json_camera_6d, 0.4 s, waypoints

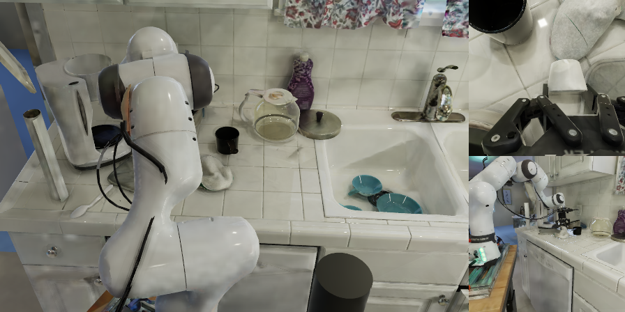R -160 -29 1461, 30 81 51, -47 59 -66, 55. Camera 1095, 0 -78 -62
{"arm": {"position": [-0.160, -0.029, 1.461], "rotation": [0.829, 0.041, -0.557, -0.471, 0.587, -0.658], "gripper": 0.055}}

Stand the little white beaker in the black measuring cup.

{"arm": {"position": [-0.154, -0.068, 1.424], "rotation": [0.854, 0.106, -0.510, -0.468, 0.584, -0.663], "gripper": 0.014}}
